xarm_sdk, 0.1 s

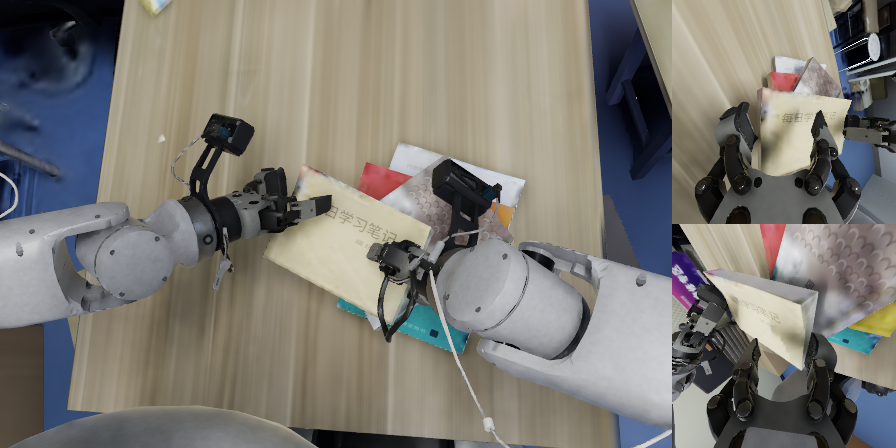R 287 -91 149, 28 54 -79, -35 -71 -61, 65. L 378 29 153, 43 -61 -66, -37 -79 48, 78. Camera 174 -192 851, 22 24 -94, 3 -97 -24
right.set_servo_cartesian([286.7, -90.9, 149.2, -142.6, -0.7, -26.4])
right.set_gripper_position(460)
left.set_servo_cartesian([378.3, 29.4, 153.2, 143.9, -34.6, -2.7])
left.set_gripper_position(553)

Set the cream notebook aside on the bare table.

right.set_servo_cartesian([276.5, -32.4, 155.0, -140.4, -0.8, -20.9])
right.set_gripper_position(450)
left.set_servo_cartesian([345.5, 76.3, 153.4, 142.8, -33.2, 1.5])
left.set_gripper_position(540)
